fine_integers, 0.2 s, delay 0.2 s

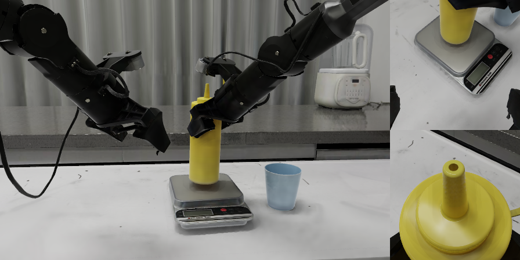R 328 -26 164, 59 50 -63, 65 -76 0, 62. L 209 91 170, 52 -48 -71, -68 -73 0, 98. Camera -285 19 291, 98 -4 -21, -4 -100 0
32761,-2631,16395,-24411,-8954,-11610,6185,20901,9072,17011,24913,-9788,10224,9800

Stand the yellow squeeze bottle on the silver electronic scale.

32718,-2571,15132,-24486,-8966,-11465,5194,20895,9090,16985,24916,-9791,10206,9900
